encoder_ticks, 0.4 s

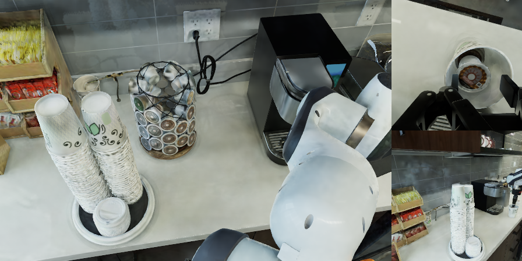R joints -20 29 -19 -85 12 115 -62, 576 -398 124, 3 1 -100, -34 94 0, 56. Camera 141 -7 865, 63 -3 -78, -4 -100 0
1816,2383,1836,1079,2182,3356,1339,56

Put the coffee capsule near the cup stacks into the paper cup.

1815,2372,1835,1104,2178,3321,1343,56
